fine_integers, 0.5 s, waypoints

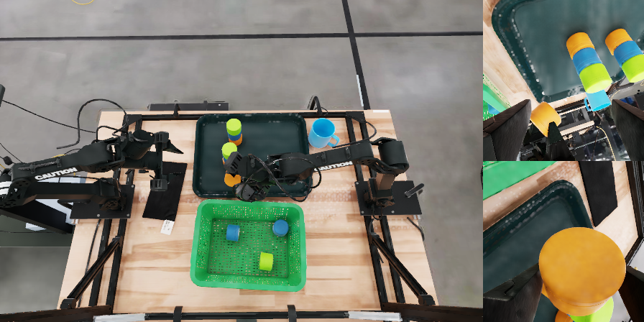R 47 34 153, 26 64 -72, 39 61 68, 51. L 81 207 193, 21 -69 -69, 95 -1 31, 61. Camera -301 4 1036, 42 1 -91, -1 -100 -1
4682,3416,15276,7303,27370,11242,5094,8083,20698,19271,17895,15515,-4077,6110

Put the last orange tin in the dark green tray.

12187,-2102,13566,17764,25207,11476,3790,8083,20778,19239,17895,15511,-4027,6219
